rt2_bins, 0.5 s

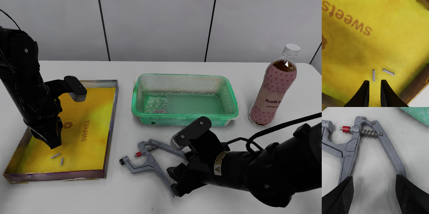R 274 -45 31, 50 47 -72, 68 -73 0, 49. L 315 236 61, -2 0 -100, -79 -61 2, 12. Camera 15 2 445, 73 0 -68, 1 -100 1

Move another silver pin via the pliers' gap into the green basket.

0 128 128 127 128 128 128 130 129 129 128 128 127 128 226
